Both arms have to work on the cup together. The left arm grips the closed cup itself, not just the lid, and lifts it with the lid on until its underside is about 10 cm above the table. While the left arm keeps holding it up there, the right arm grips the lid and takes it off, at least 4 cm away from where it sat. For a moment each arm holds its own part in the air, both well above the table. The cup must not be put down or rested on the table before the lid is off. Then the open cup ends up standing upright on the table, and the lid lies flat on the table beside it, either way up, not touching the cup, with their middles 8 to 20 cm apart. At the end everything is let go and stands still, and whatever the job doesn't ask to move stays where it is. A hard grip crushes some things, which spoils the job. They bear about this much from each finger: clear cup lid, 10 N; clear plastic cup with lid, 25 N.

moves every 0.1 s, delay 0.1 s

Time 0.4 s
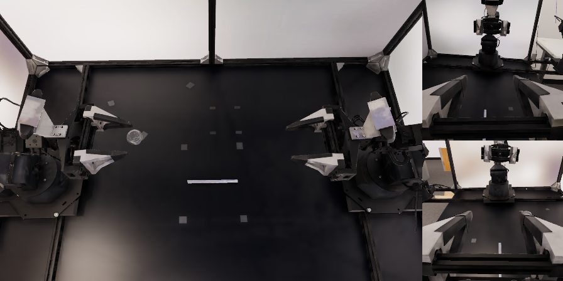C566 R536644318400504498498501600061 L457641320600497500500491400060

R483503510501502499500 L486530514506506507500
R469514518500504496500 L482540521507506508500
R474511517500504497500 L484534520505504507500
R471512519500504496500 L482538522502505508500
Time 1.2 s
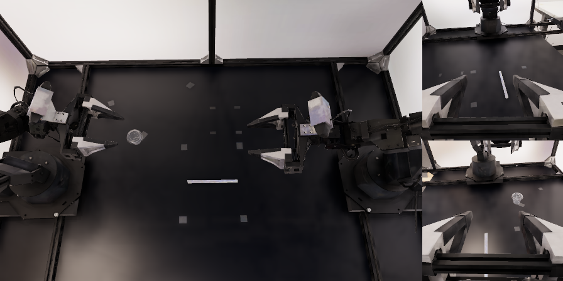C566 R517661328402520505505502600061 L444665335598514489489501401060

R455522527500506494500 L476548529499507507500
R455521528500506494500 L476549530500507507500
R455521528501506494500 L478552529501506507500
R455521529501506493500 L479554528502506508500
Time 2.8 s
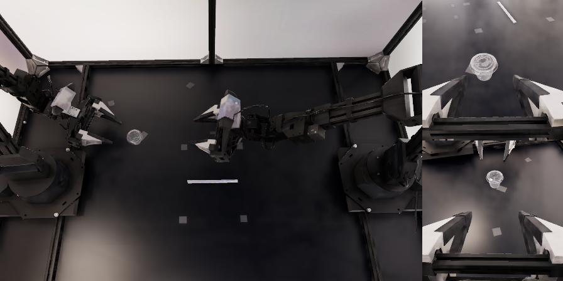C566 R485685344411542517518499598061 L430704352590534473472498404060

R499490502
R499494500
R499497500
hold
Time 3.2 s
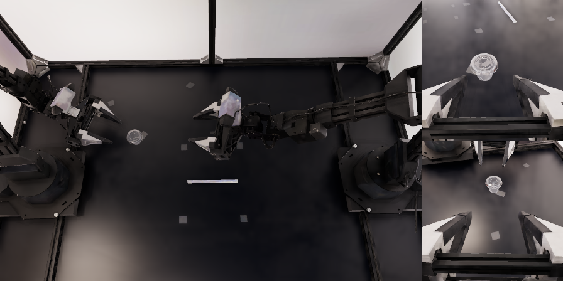C566 R485682344410541517518499598061 L430704352590534473472499404060

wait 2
L505504499
L510508499
L517515498
L522520497
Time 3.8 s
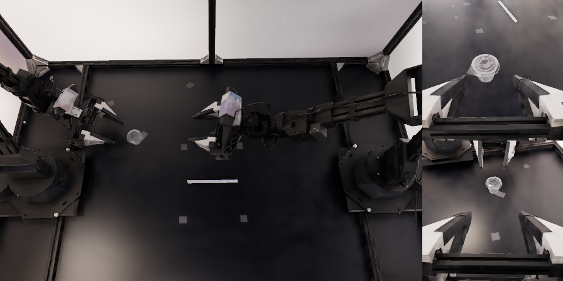C566 R485682344410540517518499598061 L432706352590534473472500404060

L522521498
L519519499
L515516499
L512513499
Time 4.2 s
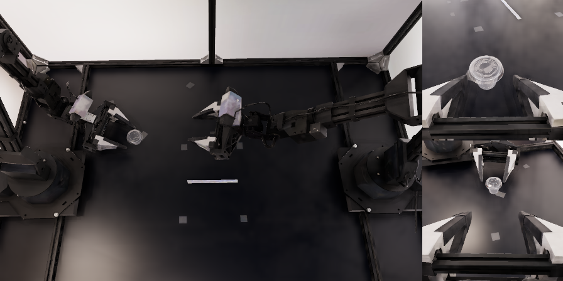C566 R485682345410540517519499598061 L439712351590534472471499404060

L508510500
L505507500
L502504501
L501503501
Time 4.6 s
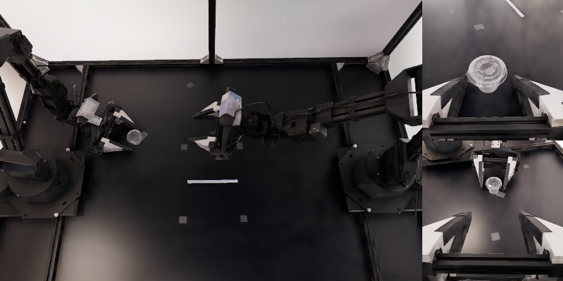C566 R485682345410540517519499598061 L442715351590534473471499404060

L500502501
hold
hold
L500502500
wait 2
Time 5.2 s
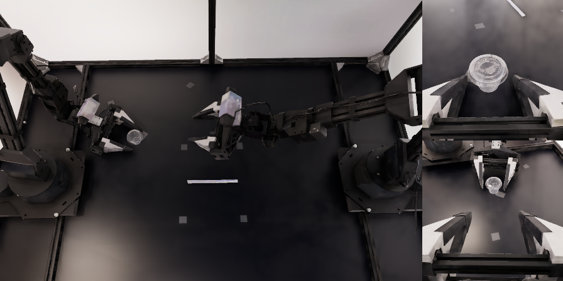C566 R485682345410540517519499598061 L442715351590534473472499404060

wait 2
L500500500500500500492
L500500500500500500492
L500500501500500500484
L500500501500500500484
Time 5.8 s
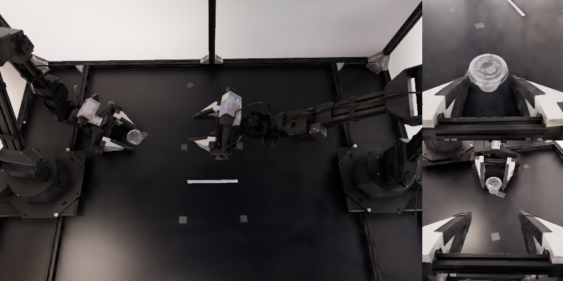C566 R485682345410540517519499598061 L442715351590534473472499404051

L500500500500500500484
L500500500500500500484
L500500500500500500484
L500500500500500500484
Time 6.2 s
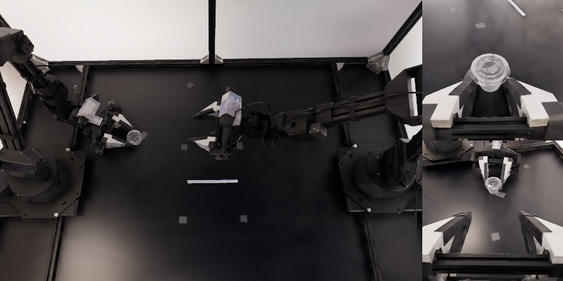C566 R485682345410540517519499598061 L442715351590534473472499404032

L500500500500500500492
L500500500500500500492
R499500501 L500495500500499500492
R498501501 L500490500
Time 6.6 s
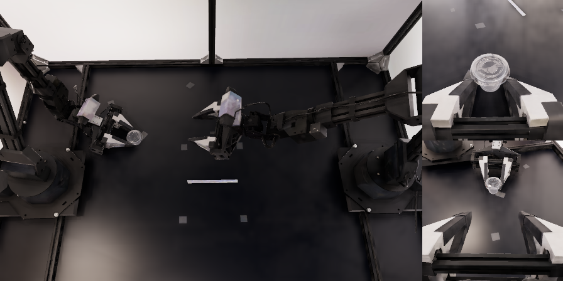C566 R485682345410540517519499598061 L442715351590534473472499404032

R495501502 L506478499500498500490
R492501503 L511468496500498500490
R490504504 L525460493500497499490
R490508505 L536457491500496499490
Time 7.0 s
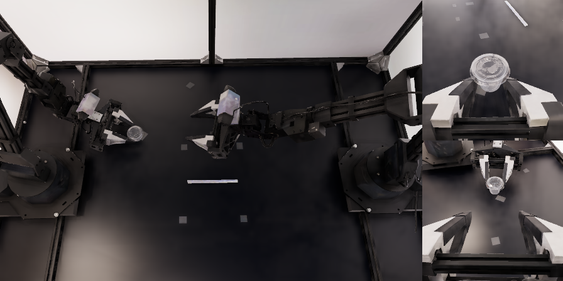C566 R483680345409539517518498598061 L445708352591535476474499403032

R489508504 L547460488500496499490
R489508504 L552465487501496499490
R491508504 L547473490501495499490
R492508504 L542478494501496499490
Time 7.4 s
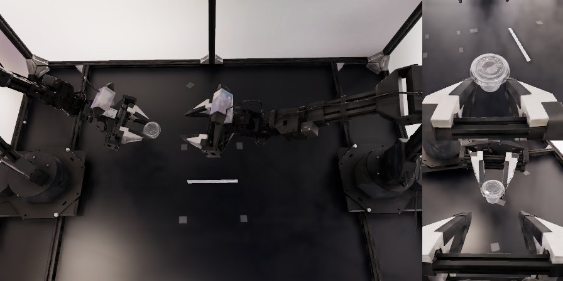C566 R479681346409539517518498598061 L463694346591534479478498402032

R494508503 L530484501501496499490
R496507503 L521488503501497499490
R498507501 L512491505501497499490
R499506501 L507493505
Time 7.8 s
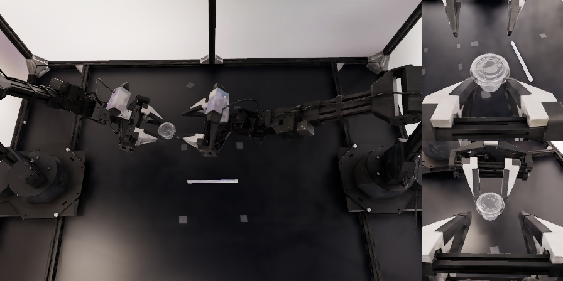C566 R478681346409539517518498598061 L470692345592535481481497402032

R499507501 L504494504
R499507501 L503494505
R500505501 L503495504
R500503501 L503495504
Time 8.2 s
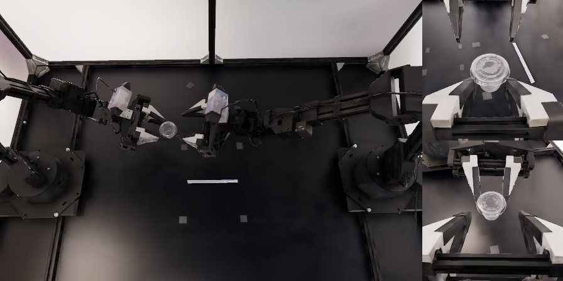C566 R477682346410540517518499598061 L471691346592535482482497402032

L503495503
L502497502
L501499501
hold
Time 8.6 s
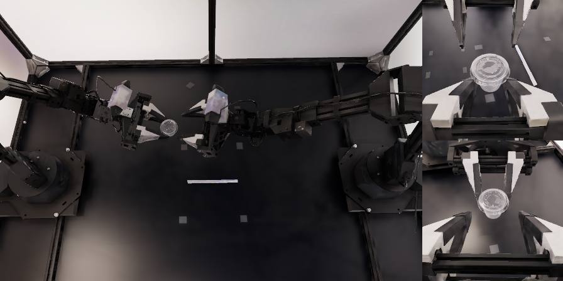C566 R477683347410540517518499598061 L471690347592534483482498402032

hold
hold
R496501501500500500495
R491503501500500500495
R486506502
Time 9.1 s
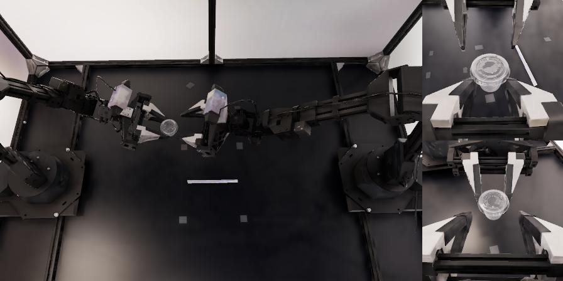C566 R476683347410540518519499598057 L471690347592534483483498402032

R482505502
R483504501
R486503501
R490502500501499500495
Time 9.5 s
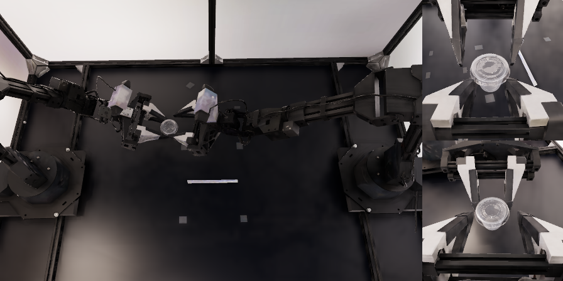C566 R471685348410540518519500598056 L472690347592534483483498402032

R493500499501499500495
R496499498501499500495
R498499499501500500495
R499499498501500500495
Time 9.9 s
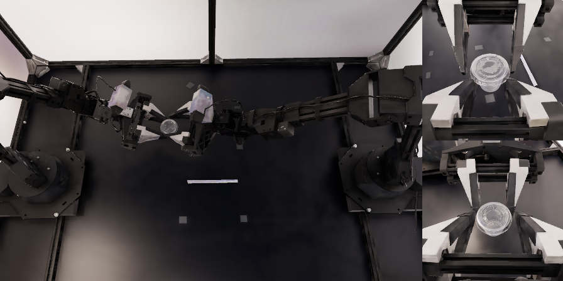C566 R469685348410540518519500598051 L472690347592534483483498402032

R500499499501500500495
R500499500500500500495
R500499500501499500495
R500499501501500500495
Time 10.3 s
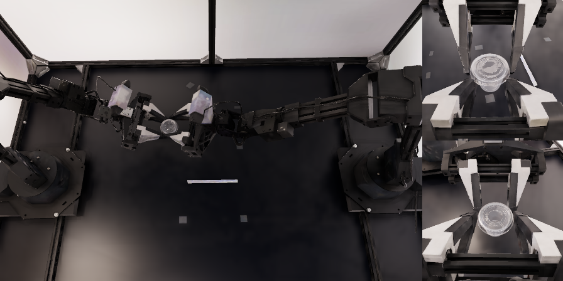C566 R468685348410540518519499598046 L472690347592534483483498402032

R501499501500500500495
R500499500500500500507
hold
R500497501
